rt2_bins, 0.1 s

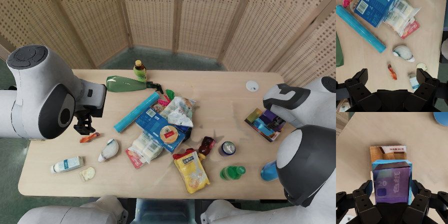R 419 -500 114, 0 -1 -100, -70 72 0, 69. L 330 252 324, 0 0 -100, -100 0 0, 85. Camera 119 -13 920, 37 2 -93, 4 -100 0

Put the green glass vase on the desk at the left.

0 128 128 130 128 128 128 39 128 128 128 128 128 128 0
